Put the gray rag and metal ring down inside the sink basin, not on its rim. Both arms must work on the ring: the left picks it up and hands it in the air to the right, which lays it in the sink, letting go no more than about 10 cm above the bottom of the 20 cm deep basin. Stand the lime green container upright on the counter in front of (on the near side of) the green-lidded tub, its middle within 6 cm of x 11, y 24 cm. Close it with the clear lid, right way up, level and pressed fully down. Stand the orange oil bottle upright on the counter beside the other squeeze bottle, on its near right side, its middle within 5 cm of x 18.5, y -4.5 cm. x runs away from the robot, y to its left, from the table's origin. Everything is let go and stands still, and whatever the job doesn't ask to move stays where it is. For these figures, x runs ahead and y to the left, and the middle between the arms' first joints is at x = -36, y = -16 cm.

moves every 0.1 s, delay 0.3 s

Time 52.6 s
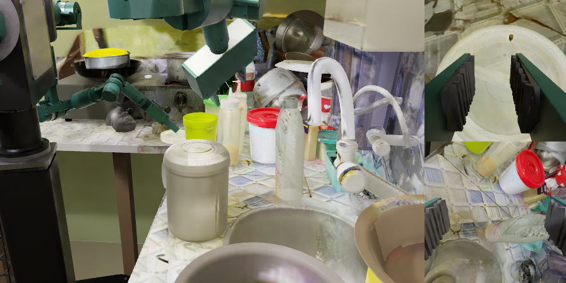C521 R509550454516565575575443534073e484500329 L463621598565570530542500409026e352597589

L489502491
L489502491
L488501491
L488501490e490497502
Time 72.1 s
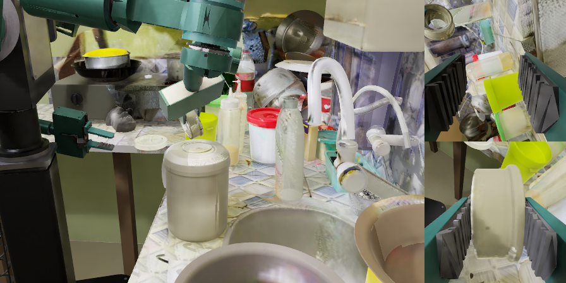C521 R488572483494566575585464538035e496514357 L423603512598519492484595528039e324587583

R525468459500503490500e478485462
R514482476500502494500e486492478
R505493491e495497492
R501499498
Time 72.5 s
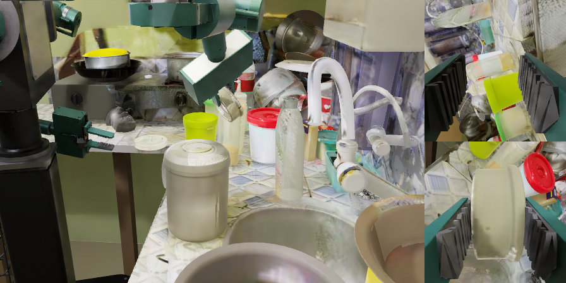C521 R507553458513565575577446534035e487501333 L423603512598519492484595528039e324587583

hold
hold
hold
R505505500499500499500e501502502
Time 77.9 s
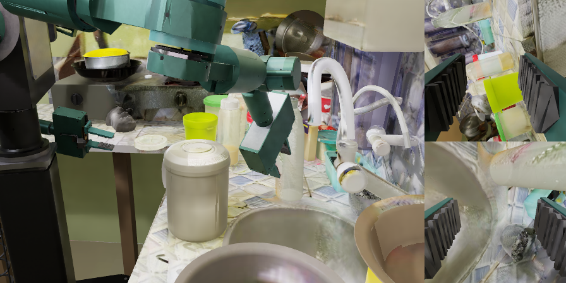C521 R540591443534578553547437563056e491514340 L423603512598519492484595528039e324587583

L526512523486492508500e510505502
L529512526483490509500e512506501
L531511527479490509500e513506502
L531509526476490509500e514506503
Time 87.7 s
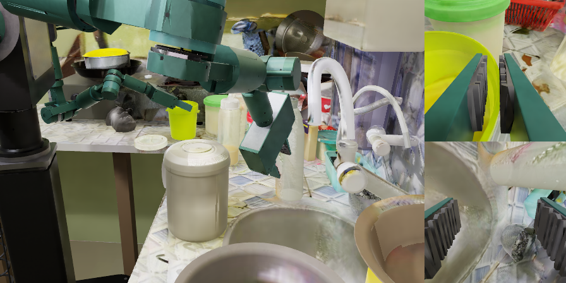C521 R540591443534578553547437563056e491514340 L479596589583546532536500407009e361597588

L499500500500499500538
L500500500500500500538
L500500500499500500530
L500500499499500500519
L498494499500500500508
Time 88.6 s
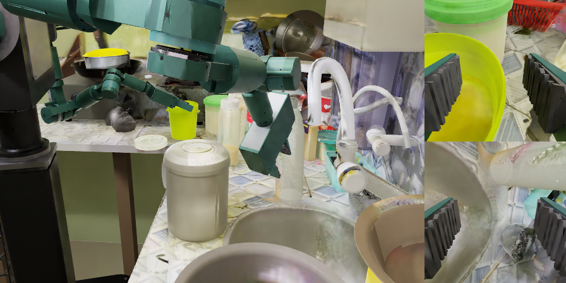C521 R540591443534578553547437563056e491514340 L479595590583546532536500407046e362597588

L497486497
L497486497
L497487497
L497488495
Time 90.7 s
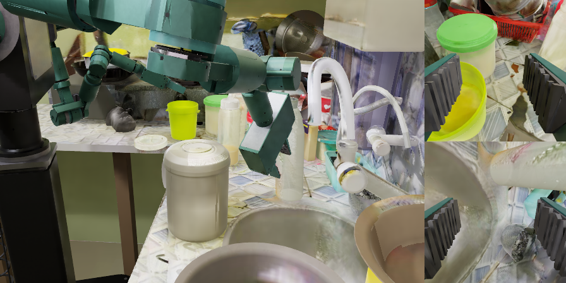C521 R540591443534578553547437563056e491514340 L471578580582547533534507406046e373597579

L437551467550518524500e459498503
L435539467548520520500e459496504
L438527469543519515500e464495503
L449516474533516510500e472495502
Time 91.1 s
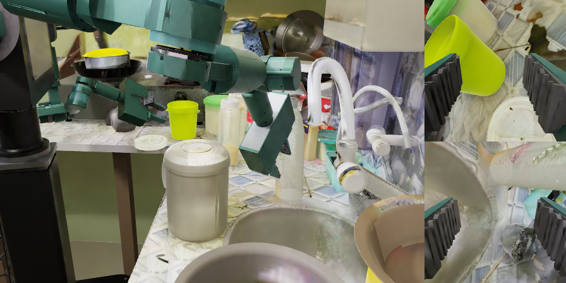C521 R540591443534578553547437563056e491514340 L453601569574547549504569428046e360597580

L468507484519510506500e482496501
L487502494507503502500e493498500
L497500499
hold
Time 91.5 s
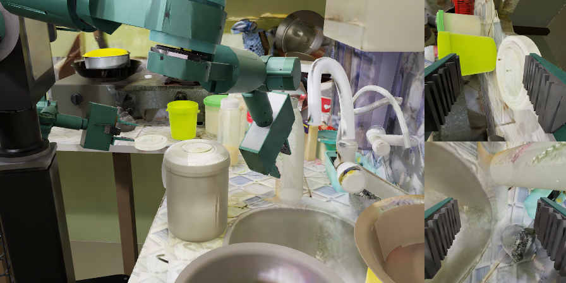C521 R540591443534578553547437563056e491514340 L430611557579532552475595479046e347595582

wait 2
L501503500e502500501
L502510498502500497500e506501501
L503519497504500495500e510502500
L505524499505501494500e514502500
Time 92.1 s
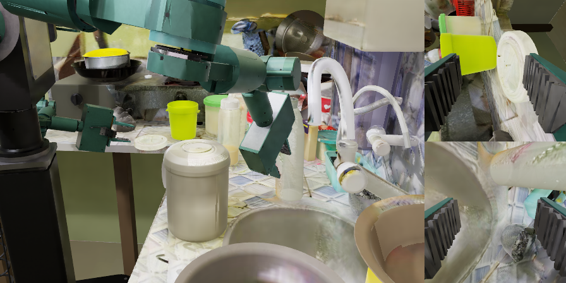C521 R540591443534578553547437563056e491514340 L428611557579531552474595483046e345595582

L507525503506501492500e516503500
L508523507507500490500e517502498
L509519510507500490500e516502497
L509513510505500492500e513501499
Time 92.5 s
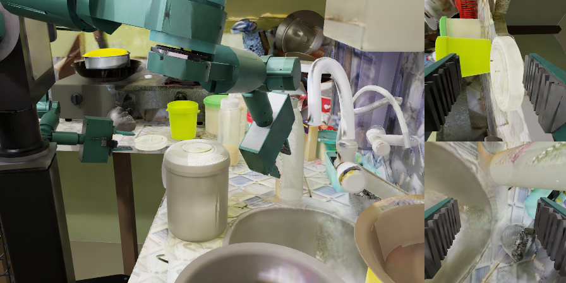C521 R540591443534578553547437563056e491514340 L429619556582522553482598488046e350596581

L506507507503500495500e508501499
L502502503e503500500
hold
hold
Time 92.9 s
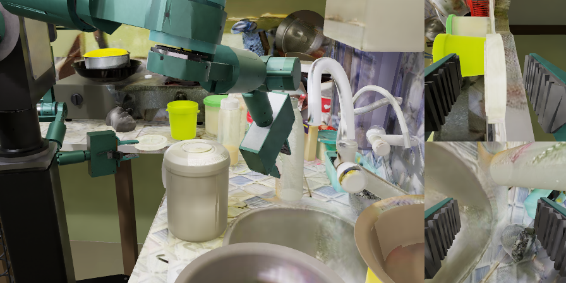C521 R540591443534578553547437563056e491514340 L432626559584507554494600496046e355596581

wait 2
L504500503e497500502
L513500511e489499505
L518500518e483498507
L513499517e485498506
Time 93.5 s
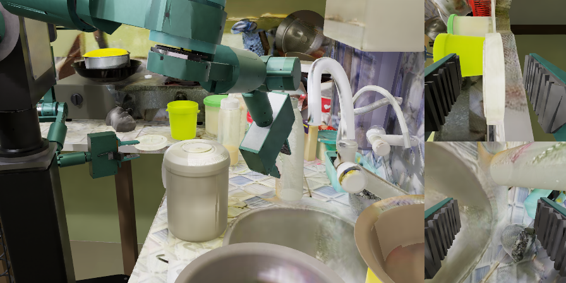C521 R540591443534578553547437563056e491514340 L433627560584505554496600497046e356596581

L505500508e493499503
hold
hold
hold
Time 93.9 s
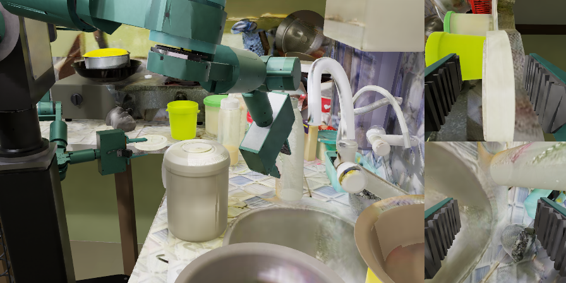C521 R540591443534578553547437563056e491514340 L439626566584505555496600497046e351596583

hold
L500500500500500500494
L500500500500500500494
L500500500500500500488
L500500500500500500488
L500500500500500500488
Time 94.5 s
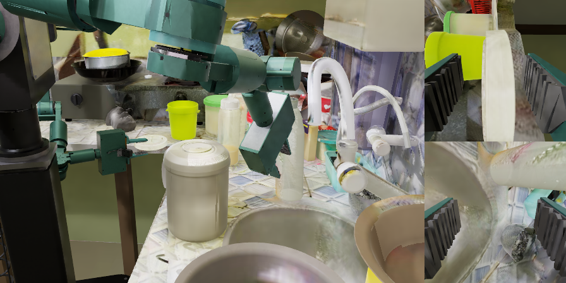C521 R540591443534578553547437563056e491514340 L439627566584505554496600497043e351596583

L500500500500500500488
L500500500500500500488
L500500500500500500488
L500500500500500500488
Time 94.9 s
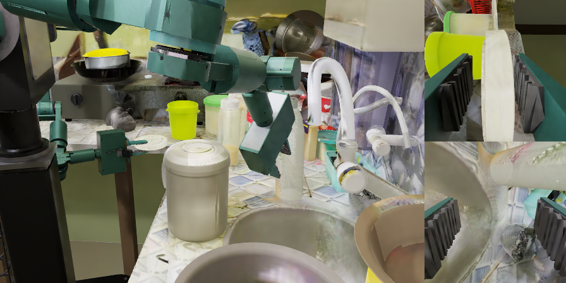C521 R540591443534578553547437563056e491514340 L439627566584505554496600497027e351596583

L500500500500500500488
L500500500500500500494
L500500500500500500494
L499494499500500500494
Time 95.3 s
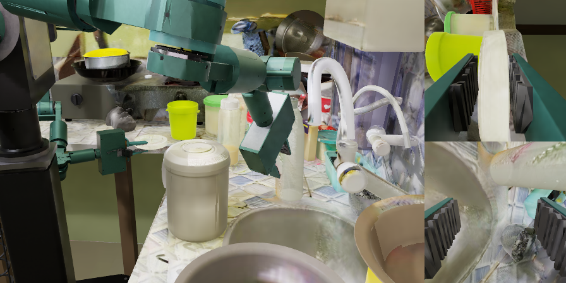C521 R540591443534578553547437563056e491514340 L439626566584505554496600497022e351596583

L497488498500500500504
L496487498
L497488498
L499493499
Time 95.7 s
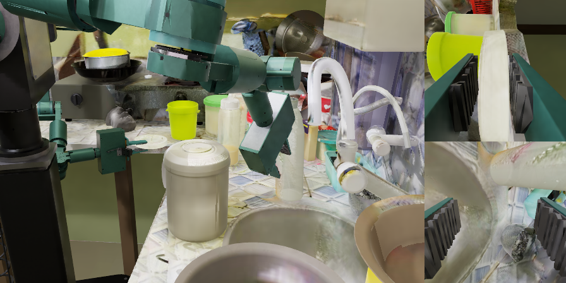C521 R540591443534578553547437563056e491514340 L439625565584505554496600497022e350596583

L500498500
hold
hold
L500496499e500500500
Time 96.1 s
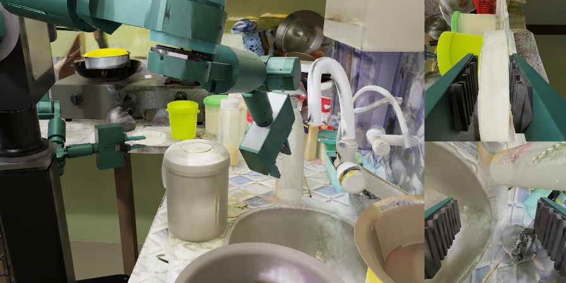C521 R540591443534578553547437563056e491514340 L438621565584505555496600496022e349596584

L502487496499500500500e500500500
L504476493497500500500e501500500
L504467492496500500500e501500500
L503459494496500500500e502500500
L502454497495499500500e502500500
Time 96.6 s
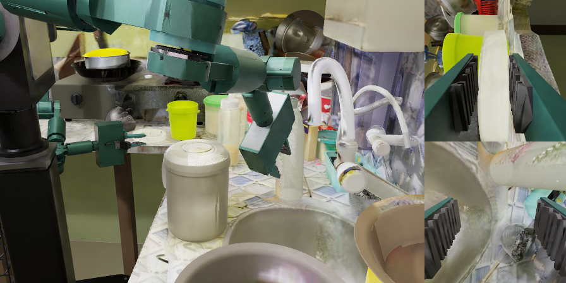C521 R540591443534578553547437563056e491514340 L438617564584506554496600496022e349596584

L501453501495499500500e503500499
L499456505495500500500e502500501
L498460507495500500500e502500501
L497467508495500501500e502500500
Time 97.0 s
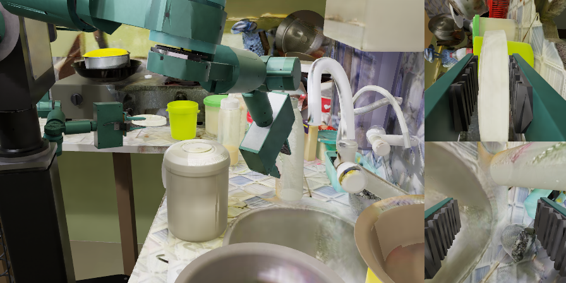C521 R540591443534578553547437563056e491514340 L439600562583510555495599490022e350596584

L497475508496500501500e501500500
L499486506e500500501
L500495502e500500501
hold
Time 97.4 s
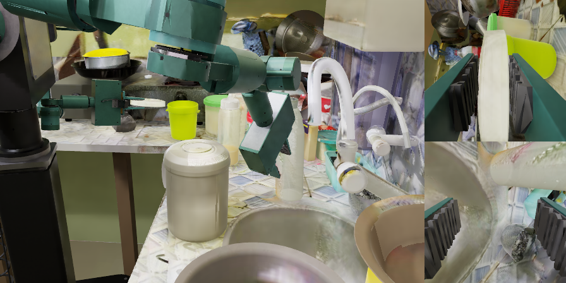C521 R540591443534578553547437563056e491514340 L439585565583514554494598483022e351596584

hold
hold
hold
L505500503e500500502
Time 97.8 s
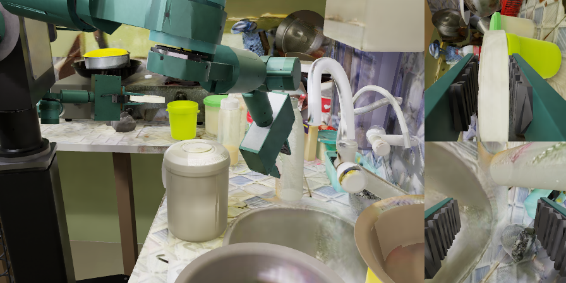C521 R540591443534578553547437563056e491514340 L438582566583515553493598482022e351596584

L518501509e501500503
L534502518501501500500e503501504
L544503527e504501505
L547503534e505501504
L545503539e506501503
L539502539e505501502
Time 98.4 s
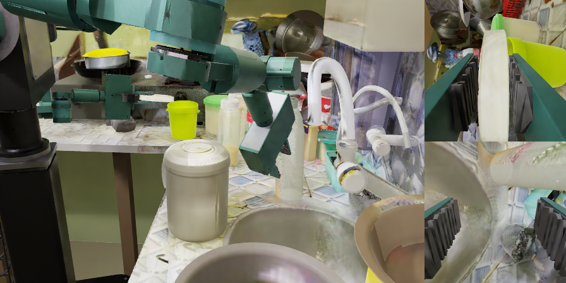C521 R540591443534578553547437563056e491514340 L449582571584515553494598482022e352596585

L529500534499499500500e505501501
L517499520e504501500
L507500507e501500500
hold
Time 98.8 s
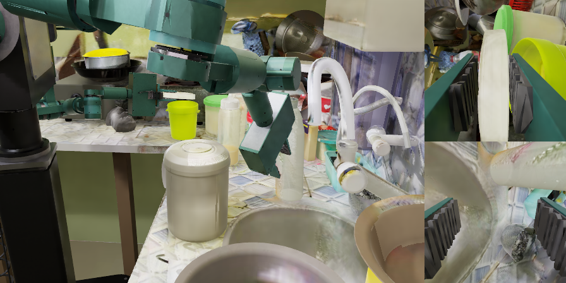C521 R540591443534578553547437563056e491514340 L467583587583515553494598482022e353597587

hold
hold
hold
L500503500
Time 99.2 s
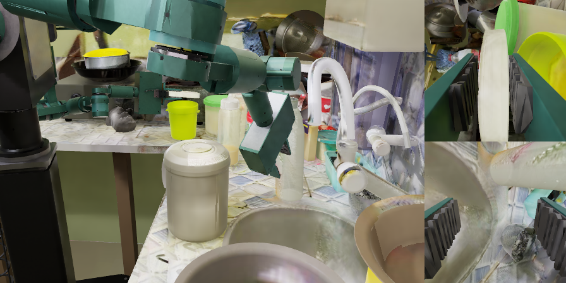C521 R540591443534578553547437563056e491514340 L470583591583515553494598482022e354597587

L500507500
L500508500
L499507500
L500505500
L500504500
L500504499
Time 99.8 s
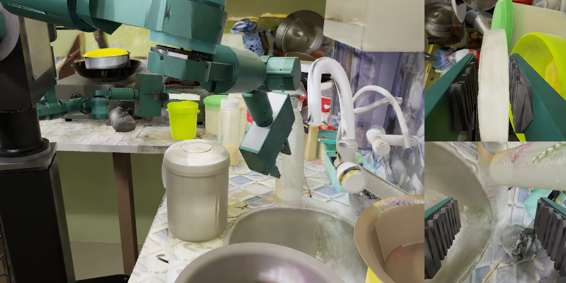C521 R540591443534578553547437563056e491514340 L470585590583515553494598482022e353597588

L499504499
L500504500
L500504500
L500504500
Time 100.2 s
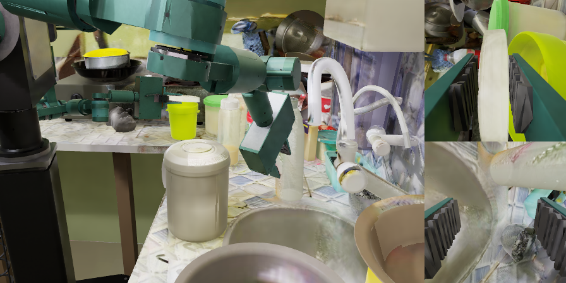C521 R540591443534578553547437563056e491514340 L470587590583515553494598482022e353597588

L499504500
L499502498
L499501497
L499501497
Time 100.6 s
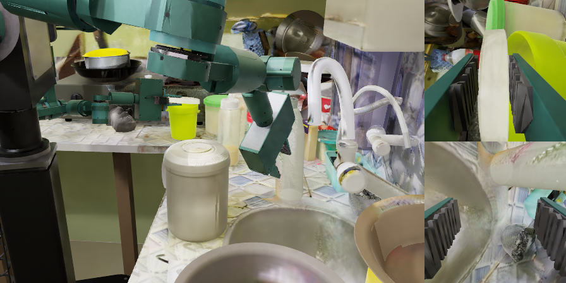C521 R540591443534578553547437563056e491514340 L470589590583515553494598482022e353596588

L499501496
L499500496
L498500496
L499501498
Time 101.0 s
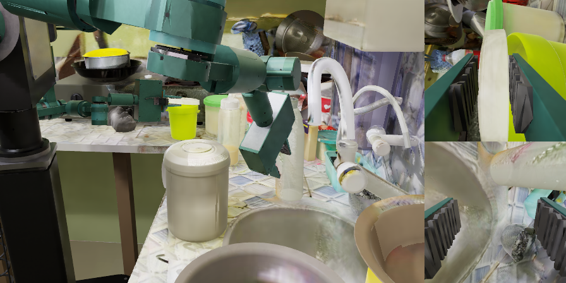C521 R540591443534578553547437563056e491514340 L469589589583515553494598482022e352596588

hold
hold
hold
hold
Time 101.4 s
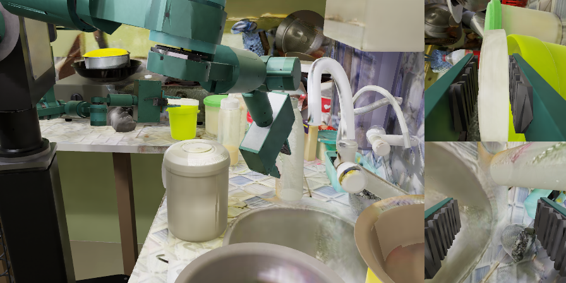C521 R540591443534578553547437563056e491514340 L469590588583515554494598482022e352596587

L500500500500500500514
L500500500500500500506
hold
hold
hold
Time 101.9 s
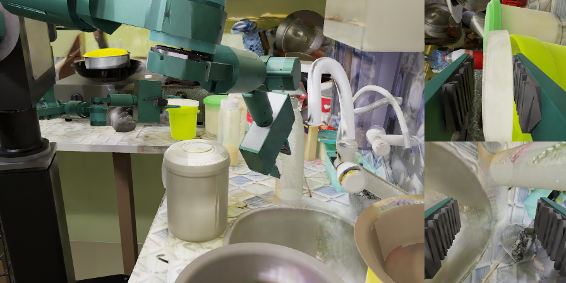C521 R540591443534578553547437563056e491514340 L469590588583515554494598482027e352596587

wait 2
L498499496
L497498491
L497498491
L497498492
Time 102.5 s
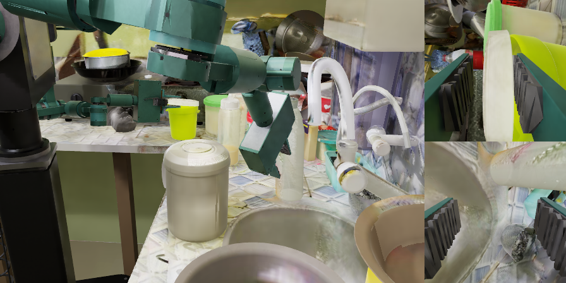C521 R540591443534578553547437563056e491514340 L469590588583515554494598482028e352596587

L497499493
L498499493
L498498494
L498498494e504501502
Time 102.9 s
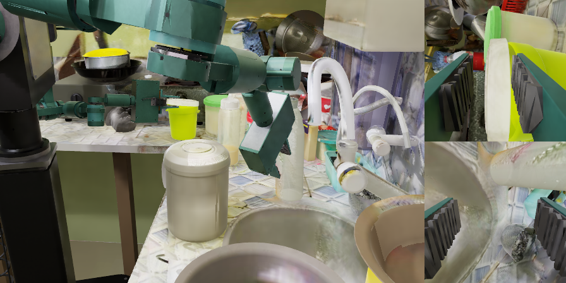C521 R540591443534578553547437563056e491514340 L468589584583515553494598482028e352596585

L498499495e505501504
L499499496
L500500497
L499494498
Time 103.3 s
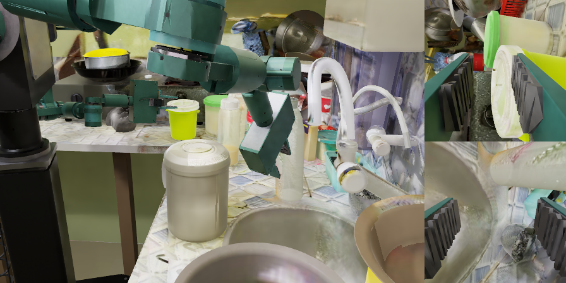C521 R540591443534578553547437563056e491514340 L467589581583515553494598482028e352596583

L499488497
L499488497
L500493499e505501502
Le504501505
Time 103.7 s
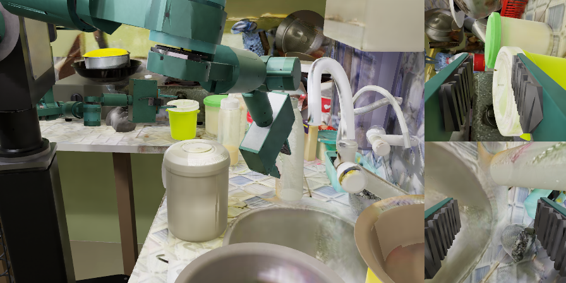C521 R540591443534578553547437563056e491514340 L466587580583515553493598482028e353597583

hold
hold
hold
L502501506500500501500e499500502
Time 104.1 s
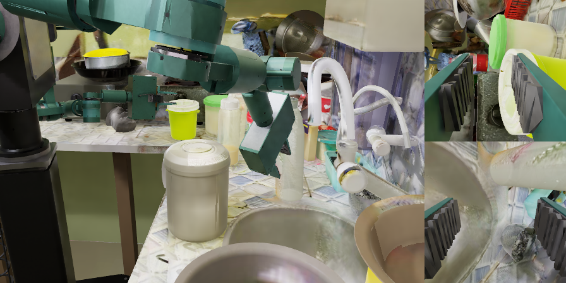C521 R540591443534578553547437563056e491514340 L466584579583515553494598482028e355597582

L508504521501500505500e497500503
L512505537502501509500e496500503
L512503545502501509500e494500504
L509499543502501507500e495500503
L505498528502501504500e497500502
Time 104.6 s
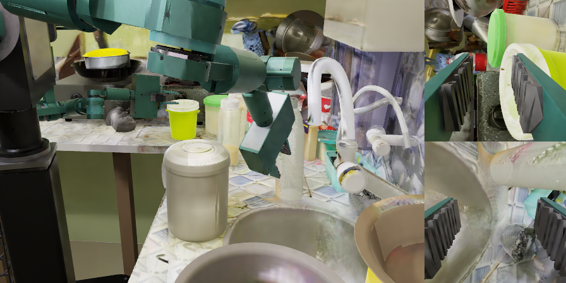C521 R540591443534578553547437563056e491514340 L468585583583518553490598483028e354597583

L502499512e498500501
L500500502
hold
hold
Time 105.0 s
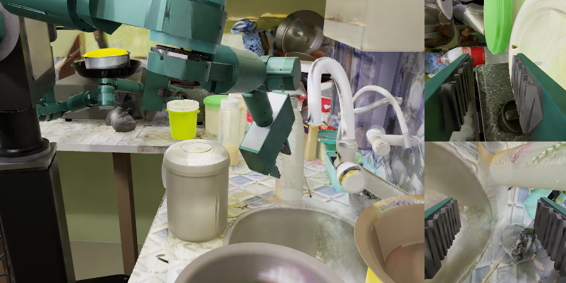C521 R540591443534578553547437563056e491514340 L472585600581524553480597487028e352597584

hold
L500503500
L500504500
L500504500
L500504500
L500504500
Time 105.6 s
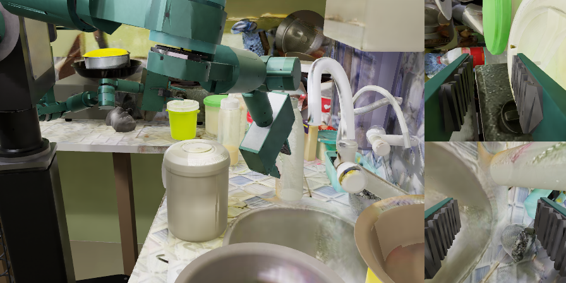C521 R540591443534578553547437563056e491514340 L472586600582525552479597487028e352597584

L500504500e502500509
L500504500e502500509
L500504500
L500504500
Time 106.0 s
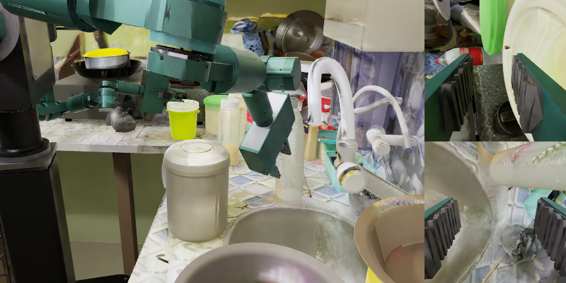C521 R540591443534578553547437563056e491514340 L472587600581525553479597487028e351597585

L500504500
L500504500
L500505500
L500505500
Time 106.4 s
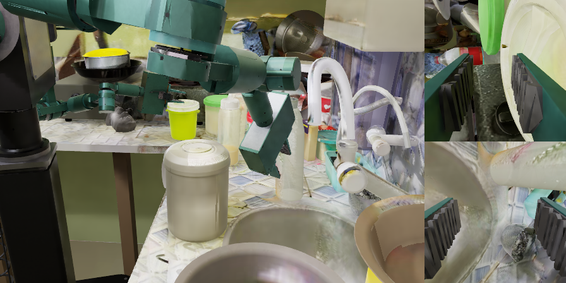C521 R540591443534578553547437563056e491514340 L472588600582524553480597487028e352597587

L500504500
L499503499
L499503499
L500504500
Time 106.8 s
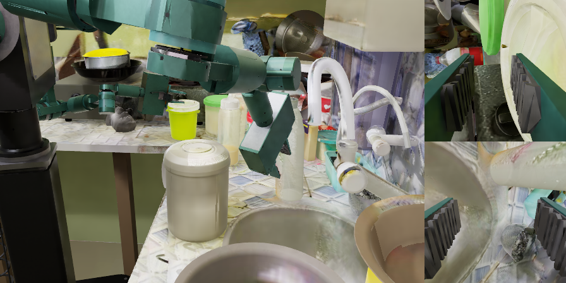C521 R540591443534578553547437563056e491514340 L472589600582523553481597488027e352597587

L500503500
L499503500
L499503499
L500503499
L500503500
L499504500
L499503500
L500503500
L500503500
L499497500
L499491499
L500493500
L498492498
L495489496
L494488495
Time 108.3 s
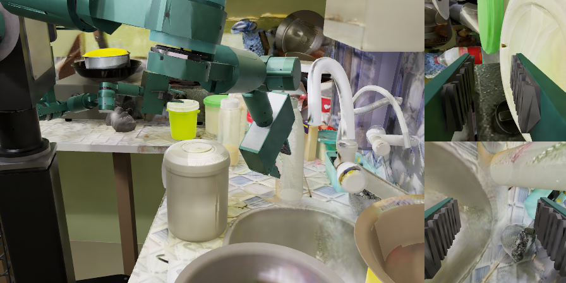C521 R540591443534578553547437563056e491514340 L472588600581524553479597487027e352597587

L493488496
L494488496e503500500
L494489495e505500501
L494488496
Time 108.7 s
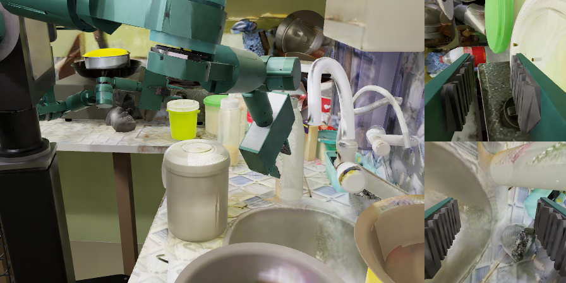C521 R540591443534578553547437563056e491514340 L470583599581524553479597487027e352597585

L495491497
L498496498
hold
hold
